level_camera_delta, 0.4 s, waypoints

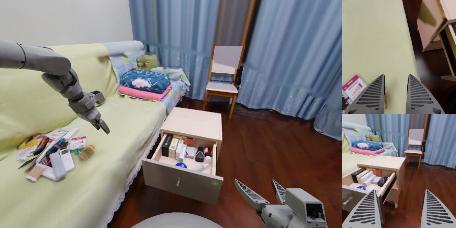R 298 457 300, 3 37 93, 100 -1 -3, 119. L -366 444 598, 5 94 34, 90 10 -42, 59. Base. Camera 886, 0 50 87, 100 0 0

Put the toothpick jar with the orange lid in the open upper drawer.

R500500500500500500501 L390558422501479494501 B500500500
